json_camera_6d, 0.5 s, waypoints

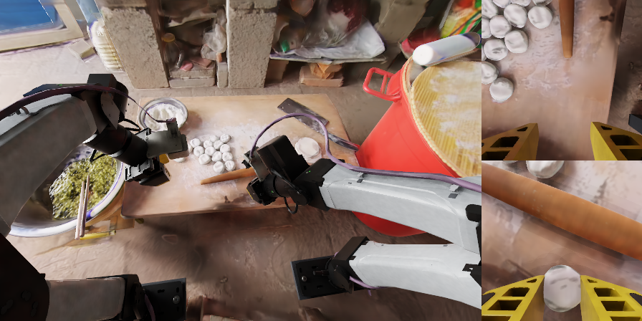R 47 70 614, -37 13 92, 77 -51 38, 23. L -176 17 521, 35 38 86, 27 84 -48, 38. Camera 587, 6 -50 -86
{"right": {"position": [0.047, 0.070, 0.614], "rotation": [-0.521, -0.849, -0.086, 0.769, -0.511, 0.384], "gripper": 0.023}, "left": {"position": [-0.176, 0.017, 0.521], "rotation": [0.899, -0.395, -0.190, 0.268, 0.838, -0.475], "gripper": 0.038}}

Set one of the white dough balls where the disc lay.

{"right": {"position": [0.047, 0.070, 0.628], "rotation": [-0.501, -0.858, -0.108, 0.787, -0.504, 0.356], "gripper": 0.022}, "left": {"position": [-0.176, 0.018, 0.521], "rotation": [0.899, -0.395, -0.191, 0.268, 0.839, -0.474], "gripper": 0.039}}
